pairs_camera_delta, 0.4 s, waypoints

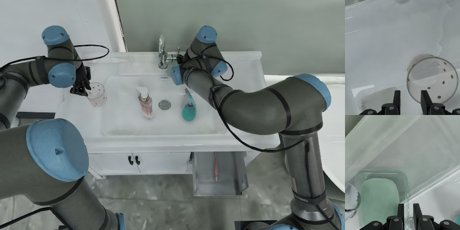R 57 -219 1195, -24 30 92, 78 62 0, 15. L -369 -104 1007, -1 46 89, 24 -86 45, 29. Camera 972, 1 -46 -89

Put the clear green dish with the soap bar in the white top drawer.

R: position x=-2 y=+0 z=+4 rotation rx=+0.0 ry=-0.3 rz=-0.5 grip=+1 | L: position x=+0 y=+0 z=+1 rotation rx=+0.0 ry=-0.1 rz=-0.3 grip=+1
